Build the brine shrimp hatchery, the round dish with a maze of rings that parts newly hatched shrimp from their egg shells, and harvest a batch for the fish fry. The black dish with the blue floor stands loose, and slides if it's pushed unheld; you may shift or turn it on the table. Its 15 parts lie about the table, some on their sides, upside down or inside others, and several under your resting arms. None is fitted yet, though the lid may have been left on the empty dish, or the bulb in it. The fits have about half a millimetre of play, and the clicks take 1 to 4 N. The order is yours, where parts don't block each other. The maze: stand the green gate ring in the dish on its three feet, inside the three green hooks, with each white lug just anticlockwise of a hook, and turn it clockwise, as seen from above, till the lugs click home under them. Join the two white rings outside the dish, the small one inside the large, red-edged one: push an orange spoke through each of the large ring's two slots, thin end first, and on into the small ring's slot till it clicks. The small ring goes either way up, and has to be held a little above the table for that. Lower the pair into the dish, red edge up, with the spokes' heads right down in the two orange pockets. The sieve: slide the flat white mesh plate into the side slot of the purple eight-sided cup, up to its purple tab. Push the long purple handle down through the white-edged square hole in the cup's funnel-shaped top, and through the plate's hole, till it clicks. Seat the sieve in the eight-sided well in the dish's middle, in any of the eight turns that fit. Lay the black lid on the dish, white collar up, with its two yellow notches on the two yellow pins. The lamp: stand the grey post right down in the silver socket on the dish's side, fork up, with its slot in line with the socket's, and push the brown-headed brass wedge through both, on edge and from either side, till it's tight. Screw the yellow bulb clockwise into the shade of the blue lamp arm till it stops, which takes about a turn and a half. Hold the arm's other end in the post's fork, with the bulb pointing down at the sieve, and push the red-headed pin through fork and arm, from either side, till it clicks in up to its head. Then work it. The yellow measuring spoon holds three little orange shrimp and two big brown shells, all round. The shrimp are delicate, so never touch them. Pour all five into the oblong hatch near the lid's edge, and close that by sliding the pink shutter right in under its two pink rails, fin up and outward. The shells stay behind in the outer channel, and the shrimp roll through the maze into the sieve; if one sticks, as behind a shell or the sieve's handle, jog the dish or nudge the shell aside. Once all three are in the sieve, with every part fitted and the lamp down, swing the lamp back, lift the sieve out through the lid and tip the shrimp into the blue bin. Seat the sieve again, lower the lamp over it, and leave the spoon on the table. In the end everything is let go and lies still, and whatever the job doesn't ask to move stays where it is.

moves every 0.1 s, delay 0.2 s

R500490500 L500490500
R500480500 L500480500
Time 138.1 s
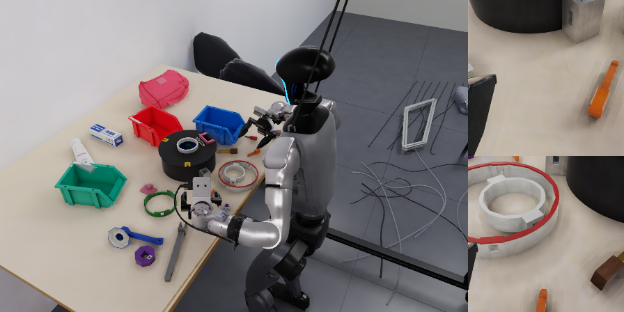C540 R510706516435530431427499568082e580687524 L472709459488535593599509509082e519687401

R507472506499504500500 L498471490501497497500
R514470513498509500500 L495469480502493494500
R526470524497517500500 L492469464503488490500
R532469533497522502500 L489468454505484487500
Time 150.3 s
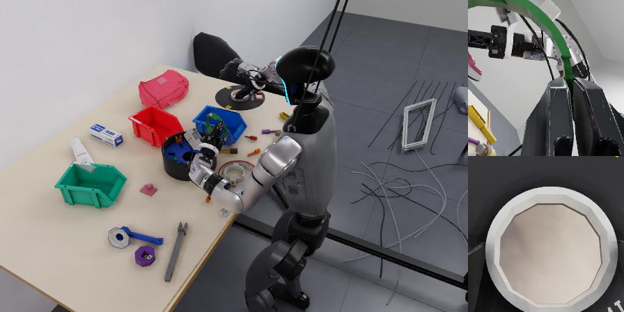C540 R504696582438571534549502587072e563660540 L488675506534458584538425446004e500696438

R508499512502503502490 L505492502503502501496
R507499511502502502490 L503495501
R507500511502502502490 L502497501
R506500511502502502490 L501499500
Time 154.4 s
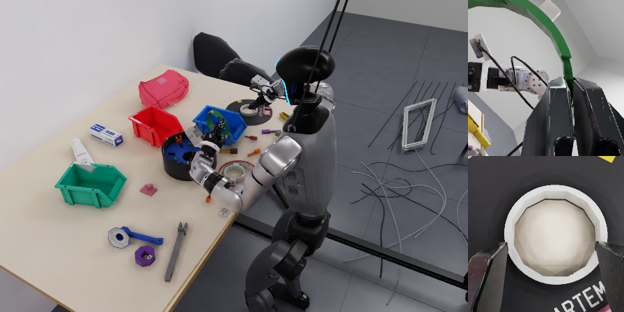C540 R516711586436568537553502585042e572667537 L489673506536455582537427443004e500695439

R473467462499480524500
R477470460499481523500
R478471458499481523500
R480475453498480524500
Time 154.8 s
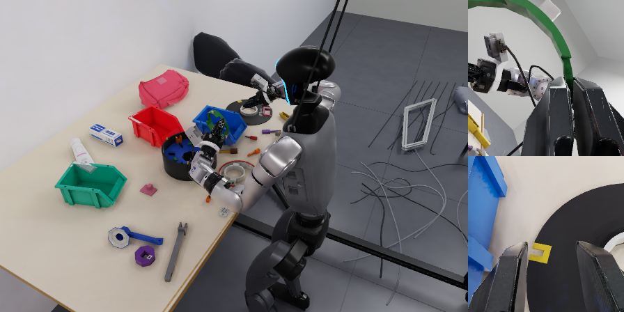C540 R507702572415549518529516595027e578666536 L489673506536455582537427443004e500695439

R483478449498479524500
R488481448499480524500
R491483449500480523500
R494485448499480522500
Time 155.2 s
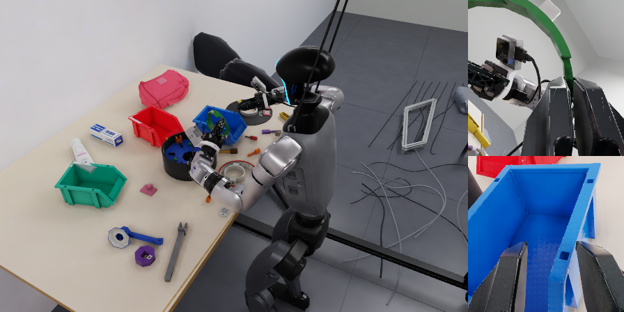C540 R501695555403524494500523597027e581670533 L489673506536455582537427443004e500695439

R496487447499480521500
R499490443498480521500
R500490440497479522500
R503489437497478523500
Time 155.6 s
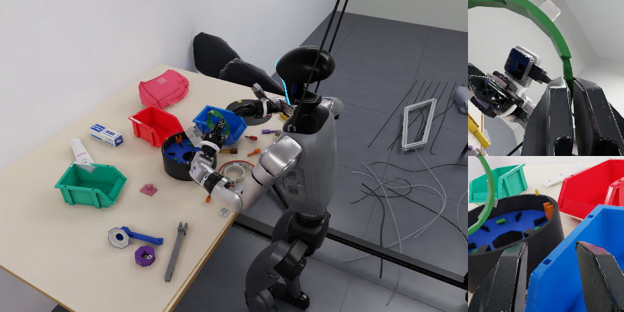C540 R498690540404500474474521594027e581677530 L489673506536455582537427443004e500695439

R504489436497477523500
R505492447498481518500
R504494458499485514500
R503499476500492507500
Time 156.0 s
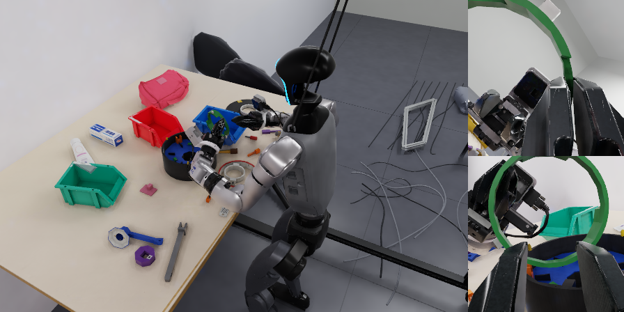C540 R498686519417473451446514583027e577687525 L489673506536455582537427443004e500695439

R502501487500496503500
R501502494
R501501496
R501501496
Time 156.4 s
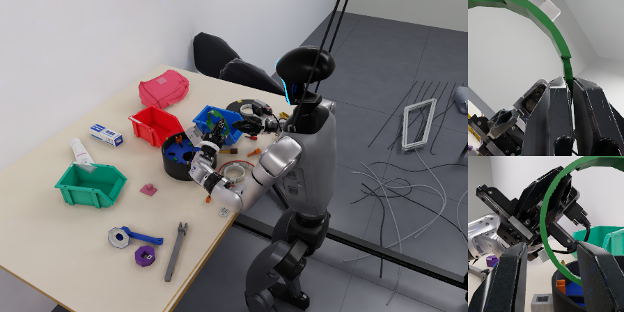C540 R499684509428463442435507576027e574691523 L489673506536455582537427443004e500695439

R501501496
R500501497
R501500498
R501500499
hold
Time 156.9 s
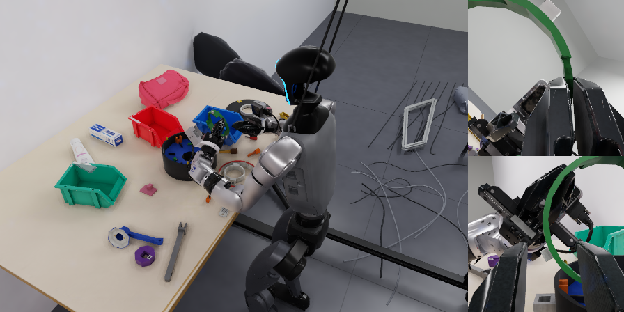C540 R499684509428463441435507576027e574691522 L489673506536455582537427443004e500695439

hold
hold
R495498495499500499491
R491496492498500499491
R490496490498500498495
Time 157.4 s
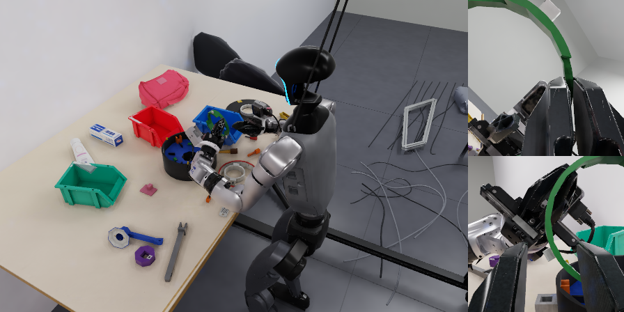C540 R499684508428463441435507575027e574691522 L489673506536455582537427443004e500695439

R491496492
R492496493
R493496494
R493497494
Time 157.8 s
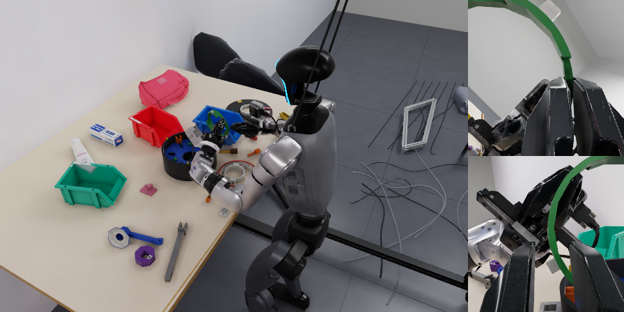C540 R496683506427463442435510575018e573691522 L489673506536455582537427443004e500695439

R493496494
R493496494
R495497495
R497498497500499501482
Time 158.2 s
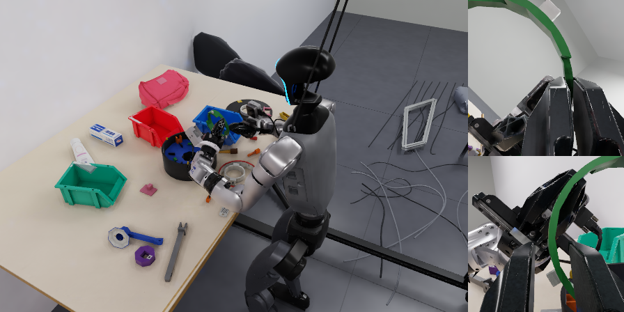C540 R494682504427463442435510575018e572692522 L489673506536455582537427443004e500695439

R498499499500499501482
R499499499500499500494
hold
hold
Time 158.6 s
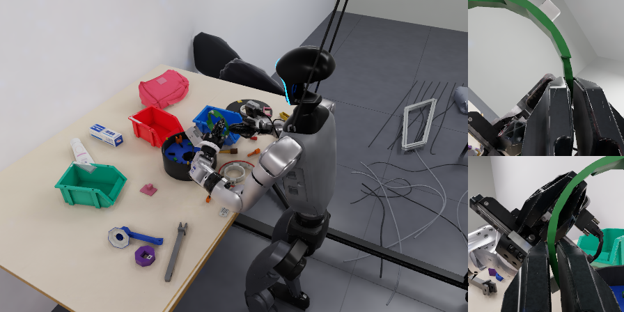C540 R493682503427463442435510575005e571692522 L489673506536455582537427443004e500696439

hold
hold
hold
hold
hold
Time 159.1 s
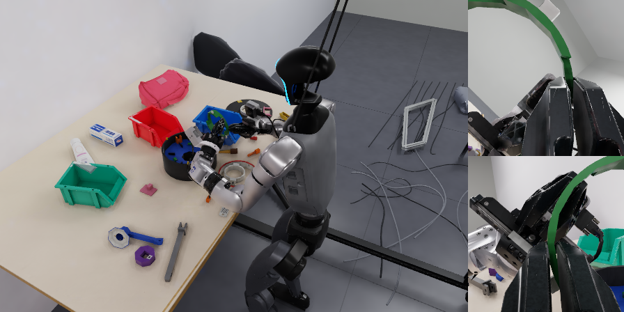C540 R493682503427463442435510575005e571692522 L489673506536455582537427443004e500696439

L500500501500500500514
L500500501500500500510
L501499500500501500506
R500499503
R500500503
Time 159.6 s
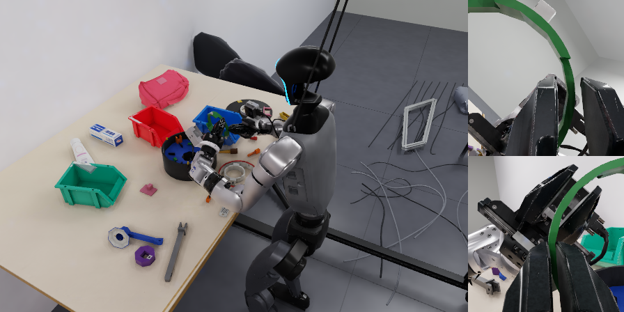C540 R493682502428463441434510574004e571692522 L489673506536455582538427443014e500696439

R500500502
R499500502 L495505491
R499500502 L491511482
L490515477497497503536
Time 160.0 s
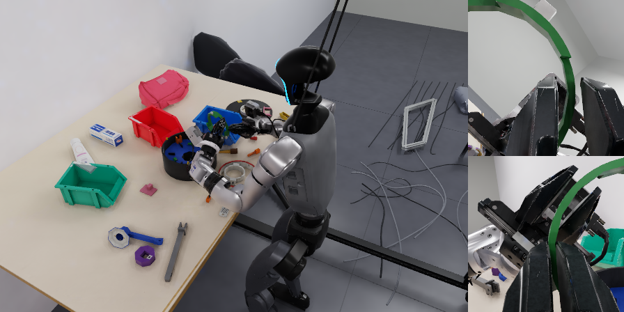C540 R493681502428463441434510574004e571692522 L489673506536455582537427443014e500695438

L492516477494495506536
R490504500508497494497 L494515481488490513523
R481508499516493489497 L493516484484485518505
R475512497522491483497 L493518487480482520500
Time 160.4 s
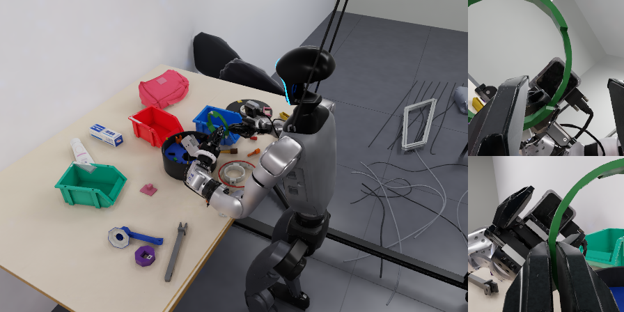C540 R492681503428464441434509575004e570691523 L486678499535461585542426448047e500695432

R474517496523491480497 L492519487480481521500
R476518496524492478497 L492519487479481521500
R477518497524493478497 L491520487479481521500
R480519498524494478497 L490520487479481521500
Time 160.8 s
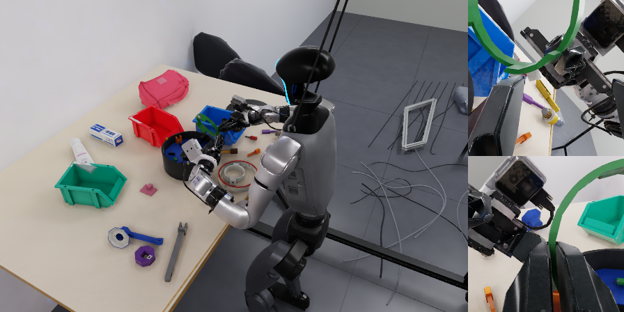C540 R485682502431487429428503569004e562685530 L484684494525484595563428471049e503696424

R481520499525495478497 L489521486479481521500
R483521501526497478497 L489521485478481521500
R484521502526498479497 L488521484478481521500
R485522503526499479497 L488522484478481521500
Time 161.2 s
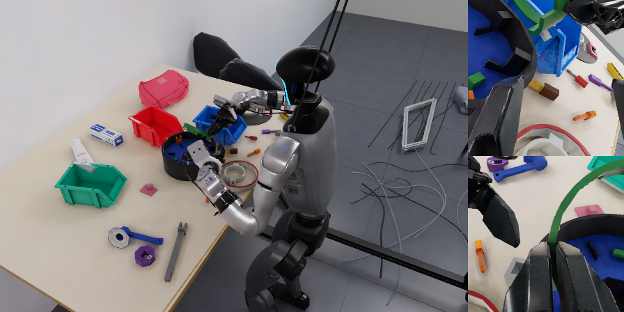C540 R476686500441529425422501562004e548674534 L482692490502515599583445507049e508696417

R485521504527500480497 L487524485478480520500
R487521506528501481497 L488526487477480519500
R488520507529502482497 L488527489477480519500
R492523509519503488497 L491524489480483516500
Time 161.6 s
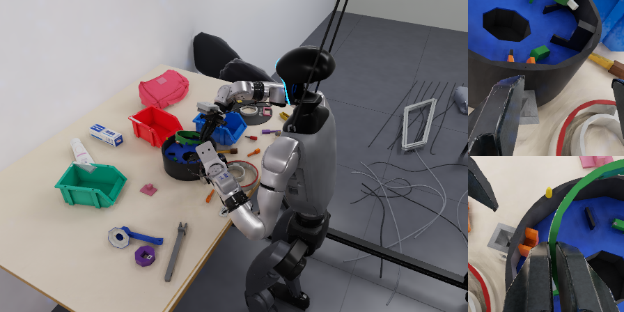C540 R471692498455563437419501559004e535665532 L479699485475537590589472536049e512696414

R496527511510503494497 L494520490484486512500
R498522510504503499497 L497513493490492507500
R497515505503501501497 L498507495495496503500e500498496
R496506504 L498504495497498501500e499497494
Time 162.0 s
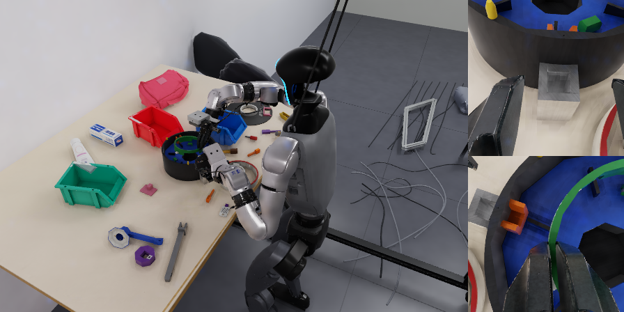C540 R469701499465579450419502559004e528661527 L476706483454547575584496554049e515698416

R496502504 L499502497
R496499504 L500503498
R497498503 L500503497
R497498503 L499503497
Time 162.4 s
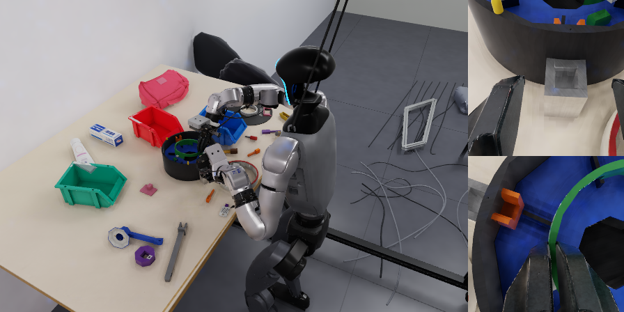C540 R469704499465580451419501559004e528663527 L476706483451548573583500556049e514697415

R497498503 L499501498
R498498503
R498498501
R498498500
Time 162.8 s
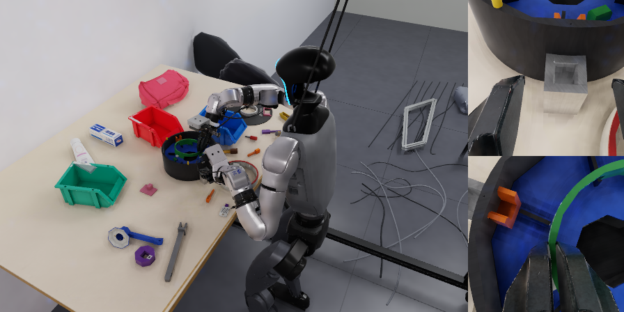C540 R469704500465580452420501560004e528663527 L476707482451549572583500556049e515697415

R499498500
hold
hold
hold
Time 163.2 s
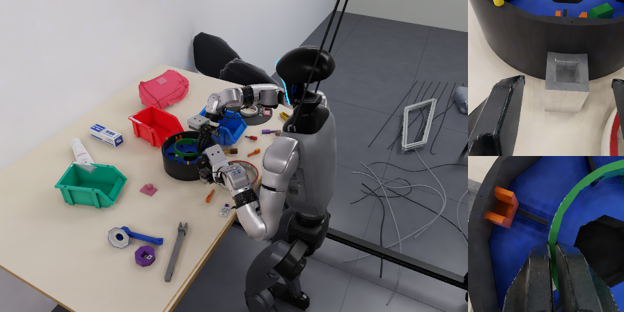C540 R468704500464580452420500560004e528663526 L476707482451549572583500556049e515697415

L498505504500501500500
L496510507500503500500
L497511508500503500500
L497509508
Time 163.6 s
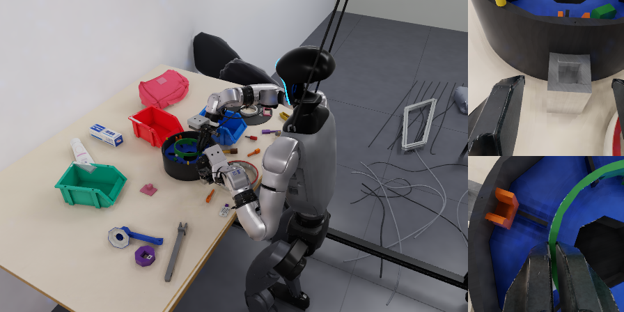C540 R468704500464580452420500560004e528663526 L476708482451549572583500556049e515697415

L498507507
L497507507500502500500
L499505505
L498505505
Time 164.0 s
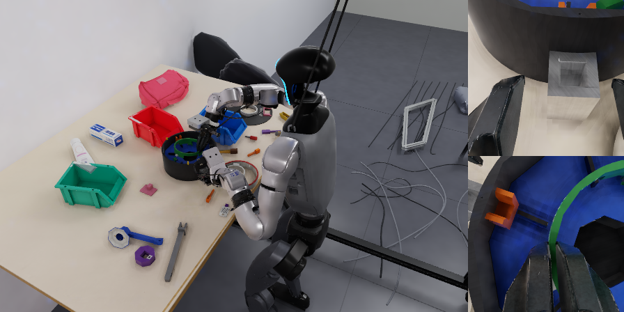C540 R468704500464580452420500560004e528663527 L474711484452549572584501555049e514697415

L498505505
L497506506
L499504505
L500502503501500500460
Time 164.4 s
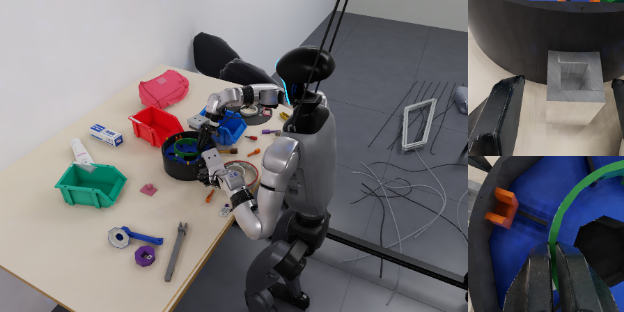C540 R468704500464580452420500560004e528663527 L473714486453550573584501554049e513697416

L500500503501500500460
L501499502501500500464
L500500502501500500472
L501500502501501500472
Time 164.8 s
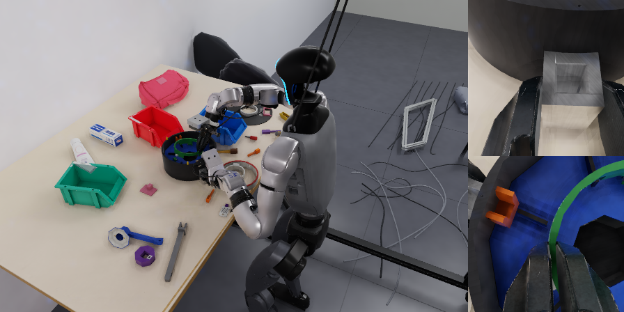C540 R468704500464580452420500560004e528663527 L473714486453550573584501554028e513697416

L501500502500501500472
L500500501
hold
hold
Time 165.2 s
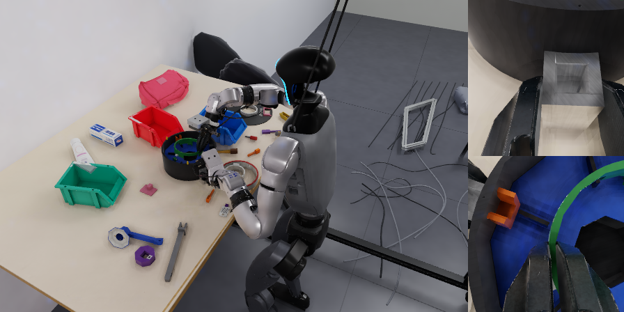C540 R468704500464580452420500560004e528663527 L473714487453549573584500554028e513697416

hold
R501502502501497500497
R503503503501493501497
R503506503502493501497
R502508503502496500497
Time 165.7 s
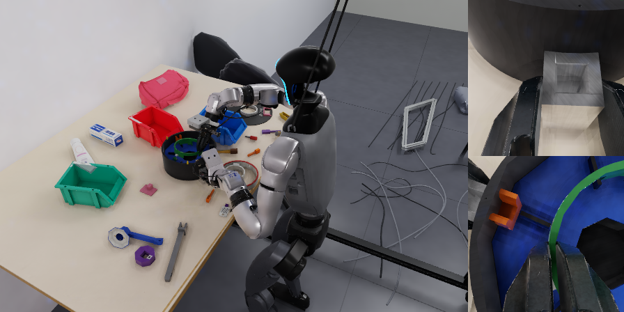C540 R469703500465580452419499558004e528663527 L473714487453549573584501554028e513697416

R501510501
R501512501
R502511501
R503508502
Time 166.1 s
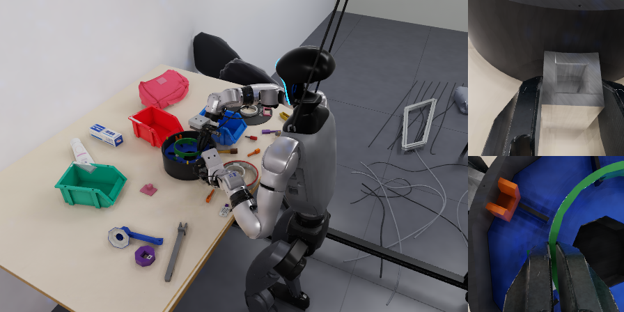C540 R469705501466580451416497554004e528663527 L473714487453549573585501553028e513697416

R504506502
R504505503
R505505503
R505505503
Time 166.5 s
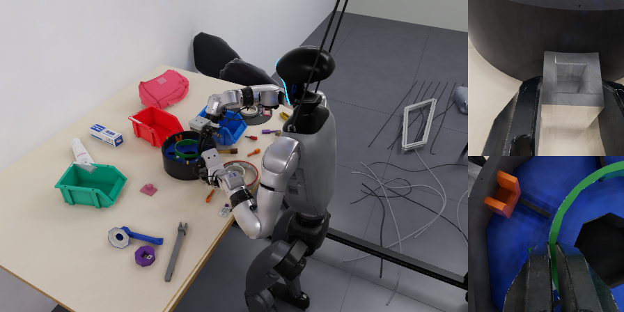C540 R469706501466580451416498554004e528664527 L473714487453549573585501553028e513697416

R504506503
R503506502
R502507502502500498497
R502507501503500497497
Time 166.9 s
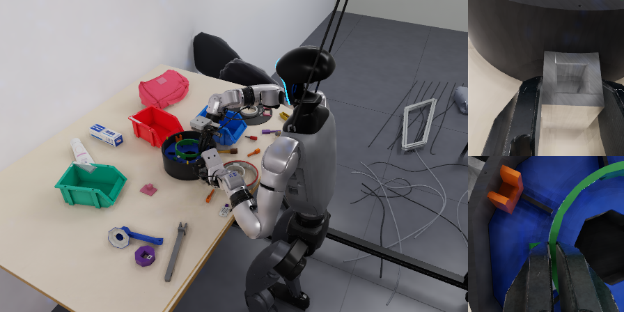C540 R470706502466580451416497554004e529664527 L473714487453549573585501553028e513697416

R501508501505501495497
R501507501506501494497
R500508501507501494497
R500509501507501494497
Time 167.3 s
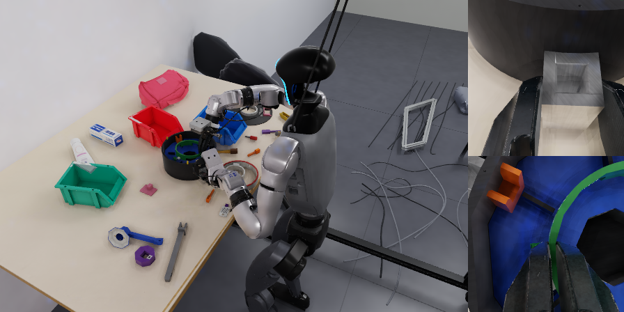C540 R470707501468583453415498553004e528663526 L473714487453549573585501553028e513697416

R500508501505501496497
R501505502502501498497
R501503502
R501503501
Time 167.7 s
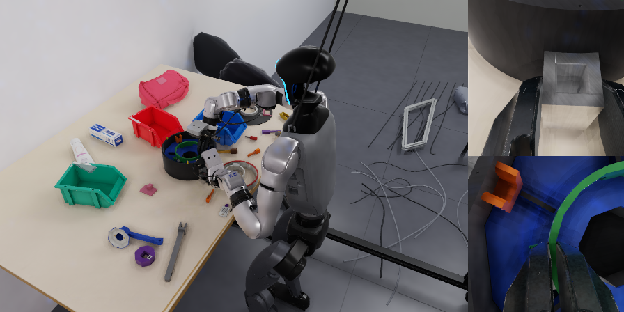C540 R469708501472587458416499554004e525662524 L473714487453549573585501553028e513697416

R501503501
R501503501
R501503501
R501503501
R501502501
R501502501
R501502501
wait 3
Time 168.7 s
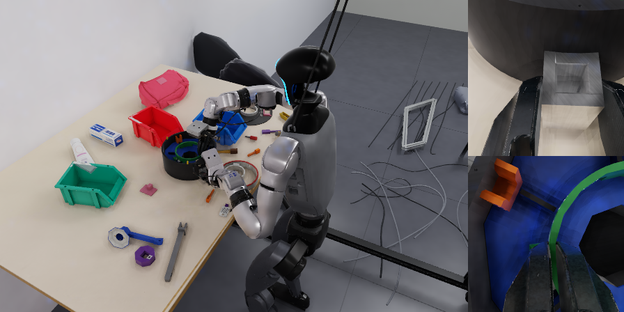C540 R469709501472587459416499553004e525662524 L473714487453549573585501553028e513697416

R500501500500500499497
R499502499499499498497
R498501498498502498497
R497501497498505499497
R497501495498509500497
R497501494498512500497
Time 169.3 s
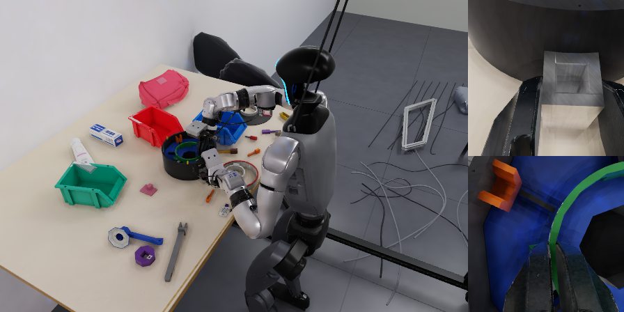C540 R469709501474587458416501553004e524662523 L473714487453549573585501553028e513697416

R496501494499514500497
R496502494499515500497
R495502495500515500497
R495502494500514500497
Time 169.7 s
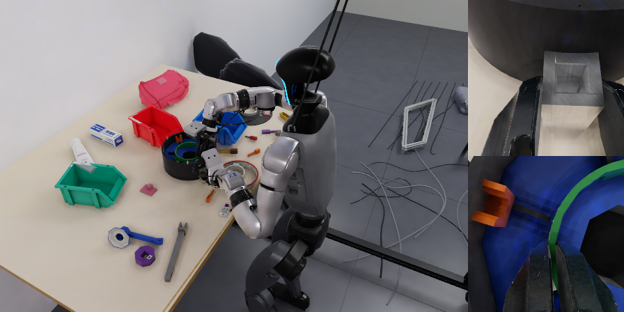C540 R468709500469587461424502565004e524663522 L473714487453549573585501553028e513697416

R495502495500514500497
R495501495500514501497
R497501496500509501497
R498501497500504501497
